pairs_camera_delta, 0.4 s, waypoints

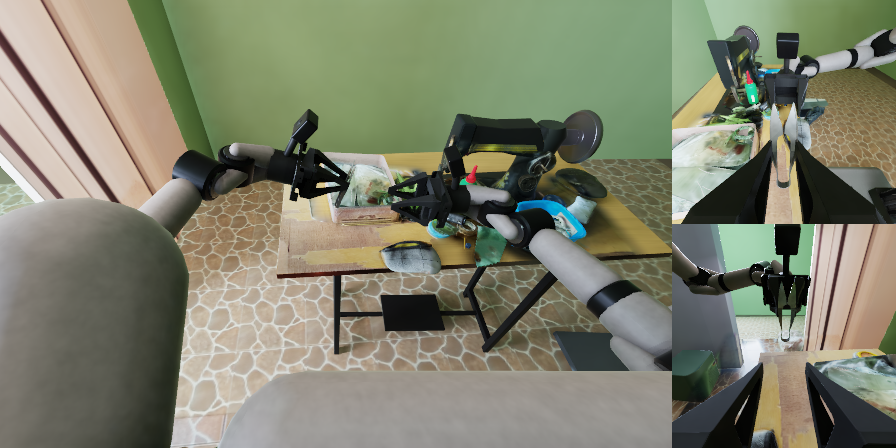R 117 -50 585, -100 -1 0, 1 -72 69, 45. L 12 -80 559, 96 20 21, 1 71 -70, 23. Base. Camera 527, 0 -70 -72

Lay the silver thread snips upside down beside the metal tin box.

R: position x=+34 y=+1 z=-16 rotation rx=+0.1 ry=+0.0 rz=-0.1 grip=+1 | L: position x=-19 y=+17 z=+14 rotation rx=-0.1 ry=-11.8 rz=+11.5 grip=-23 | base forward=+0 left=+0 turn_left=+0.0
